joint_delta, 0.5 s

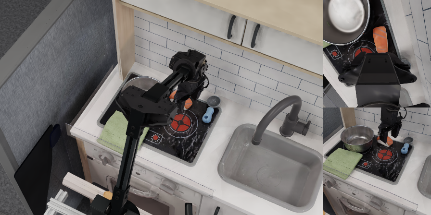R joints 0 27 1 5 65 -72, 374 17 121, -2 4 -100, 94 -34 -3, 47. Camera -312 -254 1190, 49 25 -83, 47 -88 2

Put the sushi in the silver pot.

R529520462479513463501
